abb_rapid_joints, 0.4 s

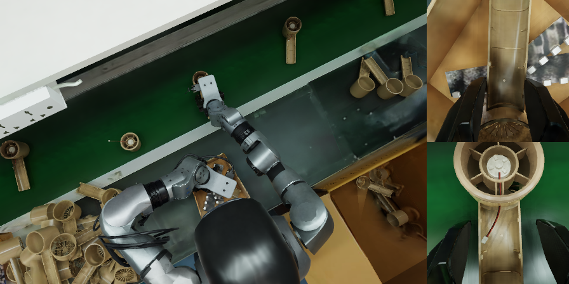R joints -72 -10 12 61 40 31 -21, 459 -124 14, 72 -10 -68, -15 -99 -1, 56. L joints -98 40 -97 -19 -27 27 -53, 176 -12 42, -25 -24 -94, -63 78 -3, 32. Camera 123 24 819, 21 -11 -97, -44 -90 1
T_ROB_R: MoveAbsJ [-72.3,-10.5,11.7,60.9,39.9,31.4,-21.3], vmax, fine, tool0;
T_ROB_R: g_MoveTo 55.6;
T_ROB_L: MoveAbsJ [-98.2,39.8,-96.9,-19.1,-27.2,26.9,-52.6], vmax, fine, tool0;
T_ROB_L: g_MoveTo 32.2;

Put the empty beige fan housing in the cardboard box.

T_ROB_R: MoveAbsJ [-72.5,-10.5,12.2,60.2,39.6,31.6,-21.2], vmax, fine, tool0;
T_ROB_R: g_MoveTo 56.1;
T_ROB_L: MoveAbsJ [-97.8,40.2,-97.3,-19.3,-26.2,27.0,-52.3], vmax, fine, tool0;
T_ROB_L: g_MoveTo 0.0;
